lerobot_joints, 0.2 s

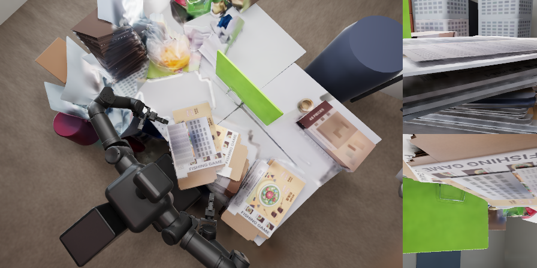R joints 45 -111 43 -139 31 34 -69, 207 -257 209, 76 64 -14, 10 10 99, 26. L joints 76 100 18 -91 -49 -22 57, 291 326 124, 45 -86 -26, -12 23 -97, 21. Camera 253 -105 1484, 13 14 -98, 75 -66 0
{"right_j1.pos": 44.7, "right_j2.pos": -110.9, "right_j3.pos": 43.0, "right_j4.pos": -139.1, "right_j5.pos": 30.6, "right_j6.pos": 33.8, "right_j7.pos": -68.6, "right_grip.pos": 24, "left_j1.pos": 75.9, "left_j2.pos": 100.0, "left_j3.pos": 17.8, "left_j4.pos": -91.3, "left_j5.pos": -49.1, "left_j6.pos": -21.5, "left_j7.pos": 57.2, "left_grip.pos": 20}

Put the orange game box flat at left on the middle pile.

{"right_j1.pos": 47.2, "right_j2.pos": -104.2, "right_j3.pos": 40.4, "right_j4.pos": -141.5, "right_j5.pos": 34.9, "right_j6.pos": 38.6, "right_j7.pos": -63.5, "right_grip.pos": 24, "left_j1.pos": 62.1, "left_j2.pos": 88.2, "left_j3.pos": 19.0, "left_j4.pos": -96.6, "left_j5.pos": -53.3, "left_j6.pos": -33.0, "left_j7.pos": 36.7, "left_grip.pos": 33}
